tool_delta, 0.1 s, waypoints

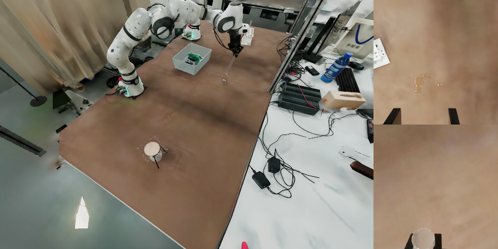R 376 639 1121, 29 95 10, 58 -9 -81, 18. L 542 361 1586, -5 100 -9, -56 -10 -82, 49. Camera 850, -1 81 58, 100 1 0

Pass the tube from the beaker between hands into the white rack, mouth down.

R513492461526503557482 L513571539464502515501
